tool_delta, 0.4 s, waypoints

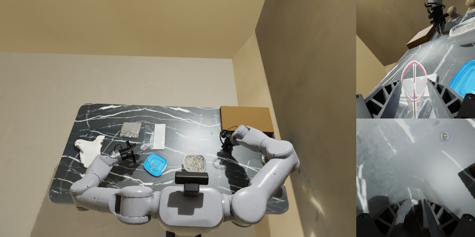R 294 1282 613, -28 94 20, 57 0 82, 22. L -211 1213 572, 85 17 49, 35 51 -79, 33. Camera 1305, 0 84 54, 100 0 0

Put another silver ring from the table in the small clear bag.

R495499509501499500501 L500500500500500500487
